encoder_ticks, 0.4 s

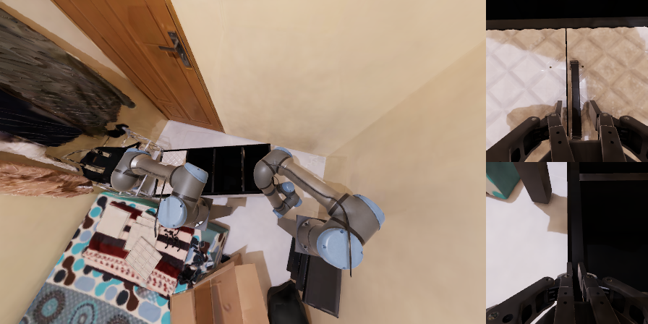R joints -40 -204 -105 58 113 -48, 229 -74 343, -10 49 -87, 98 20 0, 11. L joints -8 -191 -42 -61 81 161, 264 900 336, 9 -43 -90, -98 -20 0, 40. Camera 71 -20 1598, 31 15 -94, 18 -98 -10
1592,-270,853,2712,3335,1500,11,1952,-129,1567,1352,2973,3882,40

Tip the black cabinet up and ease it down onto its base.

1591,-270,854,2709,3336,1494,10,1952,-129,1567,1353,2973,3882,36
